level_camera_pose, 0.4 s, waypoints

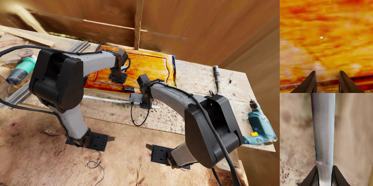R 76 580 201, -5 100 2, 9 -1 100, 18. L -92 559 348, 2 100 10, 97 0 -25, 29. Camera 601, 8 90 44, 100 -9 0
R519645300495600502509499600018 L477640337502600510597500475029

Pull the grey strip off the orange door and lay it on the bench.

R519646300495600502509499600000 L475628330500600504598501480028
